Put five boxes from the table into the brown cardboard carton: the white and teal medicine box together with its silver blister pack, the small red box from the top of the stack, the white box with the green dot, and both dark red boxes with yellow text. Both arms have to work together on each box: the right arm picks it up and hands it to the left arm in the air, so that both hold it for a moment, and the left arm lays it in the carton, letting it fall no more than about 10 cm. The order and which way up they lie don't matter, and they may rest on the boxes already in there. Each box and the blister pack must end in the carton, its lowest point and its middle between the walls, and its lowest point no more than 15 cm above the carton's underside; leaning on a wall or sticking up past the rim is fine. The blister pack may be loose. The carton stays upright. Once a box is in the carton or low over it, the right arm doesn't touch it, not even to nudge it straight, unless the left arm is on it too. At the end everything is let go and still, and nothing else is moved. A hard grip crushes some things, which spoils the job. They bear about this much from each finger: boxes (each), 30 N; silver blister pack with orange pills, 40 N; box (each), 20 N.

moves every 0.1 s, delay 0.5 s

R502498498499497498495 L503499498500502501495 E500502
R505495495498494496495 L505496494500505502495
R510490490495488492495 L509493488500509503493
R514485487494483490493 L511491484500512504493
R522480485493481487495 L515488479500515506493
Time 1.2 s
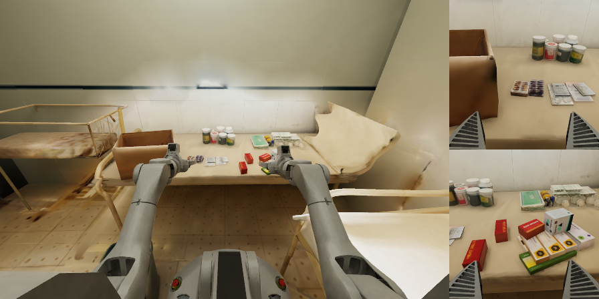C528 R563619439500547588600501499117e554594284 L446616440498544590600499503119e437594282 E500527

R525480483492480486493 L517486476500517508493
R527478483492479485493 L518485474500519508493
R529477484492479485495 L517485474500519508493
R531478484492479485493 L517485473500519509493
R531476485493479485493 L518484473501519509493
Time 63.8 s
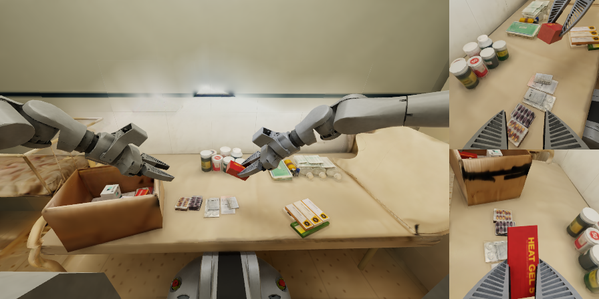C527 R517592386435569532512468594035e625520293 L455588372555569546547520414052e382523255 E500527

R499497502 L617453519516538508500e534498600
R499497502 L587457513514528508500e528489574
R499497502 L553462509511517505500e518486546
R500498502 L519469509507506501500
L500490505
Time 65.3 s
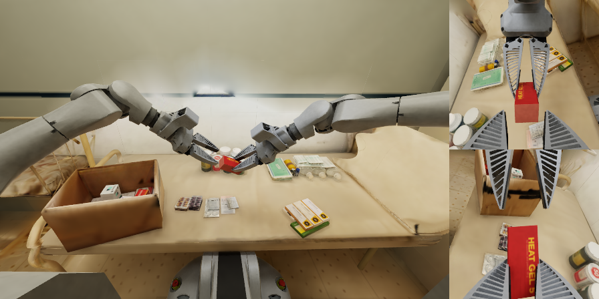C527 R513588386430566527501462593035e624521295 L497576382571566526500537407052e391534289 E500527

L515515506500500499495
L518518507499499499495
L517517505499499499493e507503510
L514514504499500500493e505500508
L506504504500500500493
L503498503501500499493
L501498501501500499493
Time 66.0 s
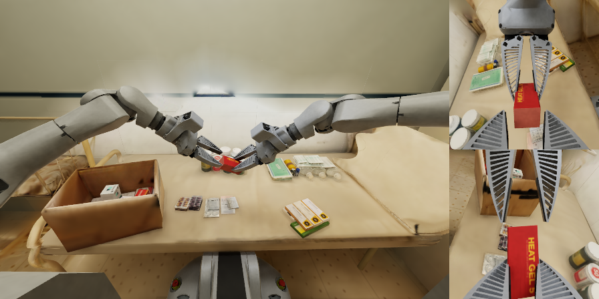C527 R513588386430566527501462593035e624521295 L503583384571566526500537407047e393536292 E500527

L500499501501500500495
hold
hold
hold
hold
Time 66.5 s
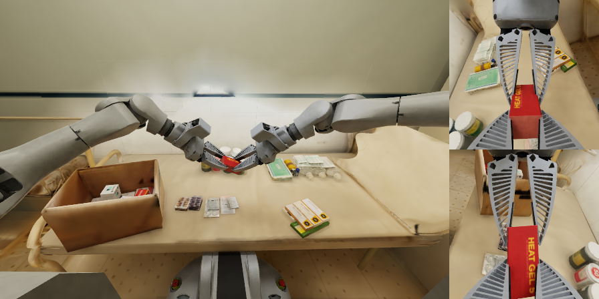C527 R513588386430566527501462593035e624521295 L506585385571566526500537407035e395537294 E500527

R499500499500500500520
R499500499500500500520
R500501500499500500515
R501500501500500500505
R500500500
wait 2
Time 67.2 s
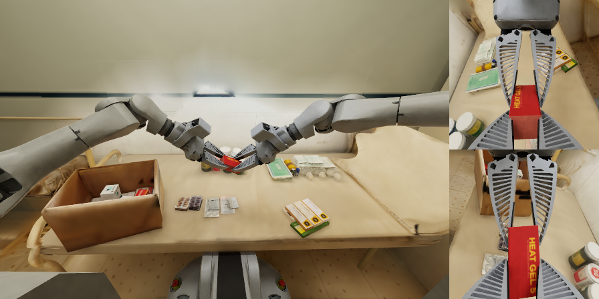C527 R513588386430565527501462593049e624521295 L506585385571565526500537407035e395537294 E500527

R506496498 L495496499498496500500
R511491496 L490492498497492500500
R519481493 L480486497494485499500
R526475491 L471482497492479499500
R530474491 L463480497491475500500
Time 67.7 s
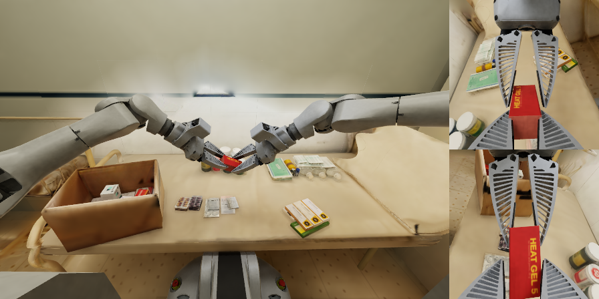C527 R513588386430565527501462593051e625520293 L505584385571566527501537407035e393536293 E500527

R531474492 L462480494490474501500
R524480494 L461481493489474501500
R517486496 L463479492490474500500
R508494498 L461482491490474499500
R504498500 L445477495490469500500e487426474
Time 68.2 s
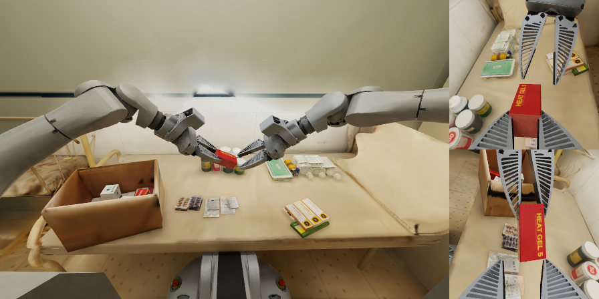C527 R522580382429565527500462593052e628519288 L495575384563567539527528408034e391532289 E500527

L426474494489462500500e487429469
L413473490487457500500e489434465
L402475486486452500500e489441460
L393476483485449499500e490448458
L386477480484447499500e490453457
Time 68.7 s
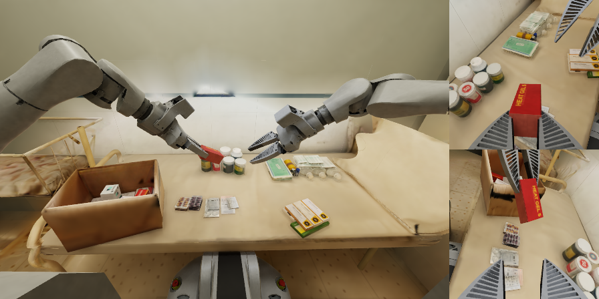C527 R528574380429565527501462593052e631519283 L482571381548574547557514419034e388522286 E500527

L381480478483446499500e493443452
L383480477484447499500e498433450
L387475477486448498500e505425450
L386483476486446497500e512422451
Re500493500 L376493474485442498500e516426454
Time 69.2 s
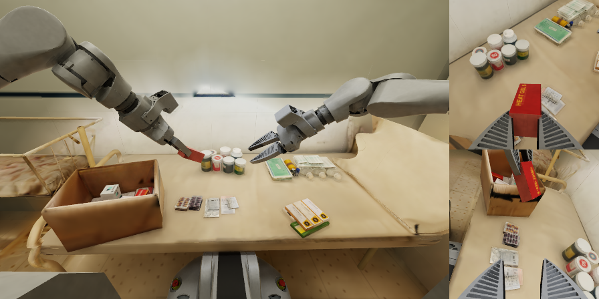C527 R529573380429565527501462592052e631519283 L460570377526582551585505447034e386505279 E500527

Re500493500 L375516478487443499500e511445461
R497491503 L375536483489446500500e507463468
R498496501 L392554489493456501500e502482478
R499502499 L418567495497468501500e500497491
R500502499 L451567504500482501500e499508504
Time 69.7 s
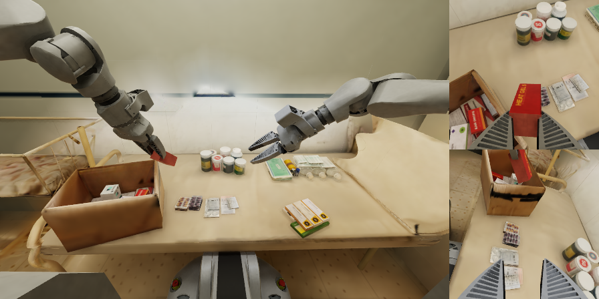C527 R529576379430566527500463593052e631519282 L444572374512589544597500474034e387492273 E500527

R500502499 L486554511502495500500
L501552504
L501554497
L501541497
L501531496
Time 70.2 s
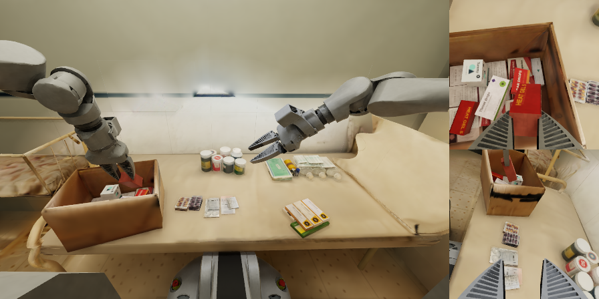C527 R529574380430566527500462593052e631517282 L411596371492593536598501521034e389485271 E500527

Re499494500 L501515498
Re499494500 L501506498
R500495502 L500502499
hold
R501502499
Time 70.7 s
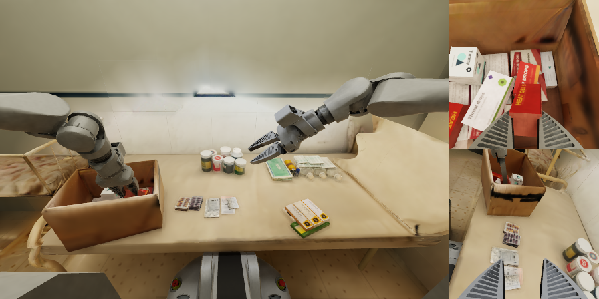C527 R529574380430566527501462592052e631517282 L412617373492593537598500521034e389491277 E500527

R501502499
R501502499
hold
hold
hold
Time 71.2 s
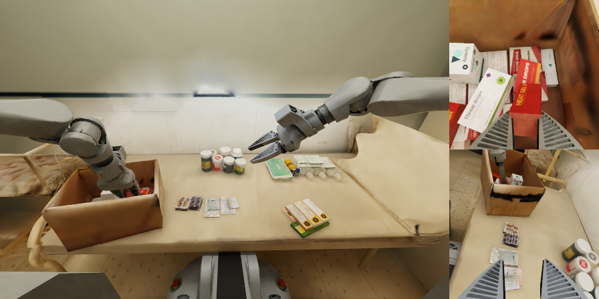C527 R528573380429565527500462592052e631516282 L412618373492593537598500521034e389491278 E500527

L500501499500500500520
L500501499500500500520
L500501498500500500513
hold
hold
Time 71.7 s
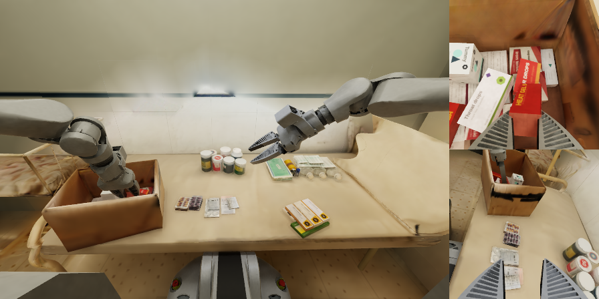C527 R529574380430566527500462593052e631516282 L412618373492593537598500521034e389491278 E500527

hold
hold
L500490497
L501480495
L505461489
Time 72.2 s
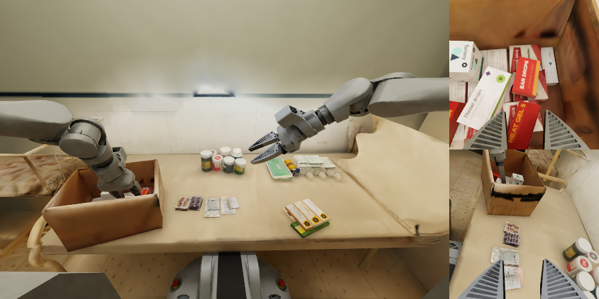C527 R529574380430566527500462593052e631516282 L412618372492593536598500520052e388492277 E500527

L506446485
L507437486
L507437488
L506452492e503480481
L504466495e507474488
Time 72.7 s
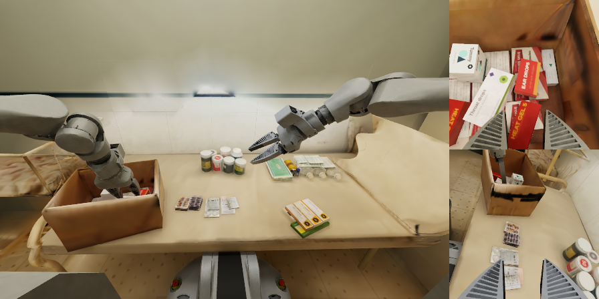C527 R529574380430566527500462593052e631516282 L411612369491593536598501521052e387491273 E500527

L500477500
L501488502
L502499499
L502500499
L502500499
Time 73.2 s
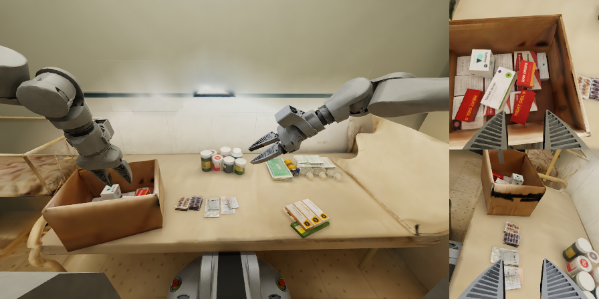C527 R529574380430566527500462593052e631516282 L413587363492593536598500521052e386487262 E500527

L502500499
L502500499
hold
hold
hold
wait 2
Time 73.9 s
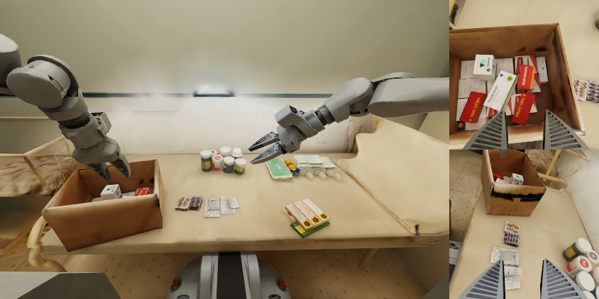C527 R529574380430566527500462593052e631516282 L414586363492593537598500521052e387484260 E500527

hold
hold
hold
hold
hold
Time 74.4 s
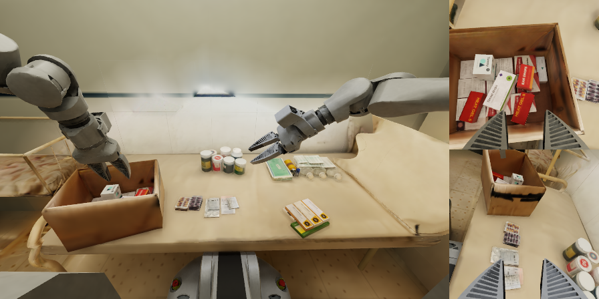C527 R529574380430566527500462593052e631516282 L414586363492593537598500521052e387484260 E500527

hold
hold
hold
hold
hold
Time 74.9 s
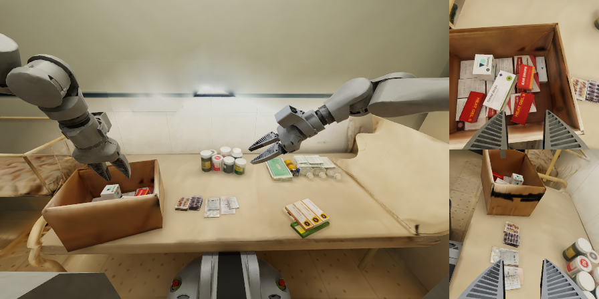C527 R529574380430566527500462593052e631516282 L414586363492593537598500521052e387484260 E500527

done
